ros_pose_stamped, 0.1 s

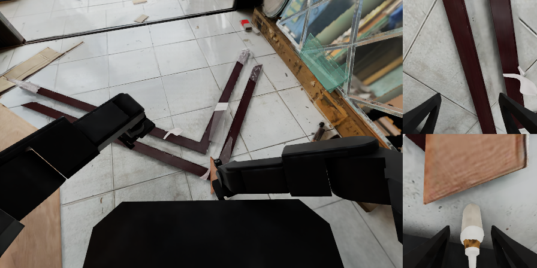R 355 -76 46, -20 -8 -98, 35 -94 0, 53. L 551 259 148, 10 14 -98, 79 -61 -1, 75. Base. Camera 215 23 752, 50 0 -87, -1 -100 -1
right_pose: {position: {x: 0.3555, y: -0.0762, z: 0.0460}, orientation: {x: 0.979, y: 0.176, z: -0.104, w: 0.020}}
right_gripper: {position: 0.0534}
left_pose: {position: {x: 0.5505, y: 0.2592, z: 0.1483}, orientation: {x: -0.895, y: -0.437, z: -0.078, w: 0.042}}
left_gripper: {position: 0.0749}
base: {forward: 0.0000, left: 0.0000, turn_left: 0.000}

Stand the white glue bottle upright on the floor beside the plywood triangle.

right_pose: {position: {x: 0.3487, y: -0.0767, z: 0.0534}, orientation: {x: 0.979, y: 0.171, z: -0.111, w: 0.023}}
right_gripper: {position: 0.0614}
left_pose: {position: {x: 0.5506, y: 0.2593, z: 0.1484}, orientation: {x: -0.895, y: -0.437, z: -0.078, w: 0.042}}
left_gripper: {position: 0.0755}
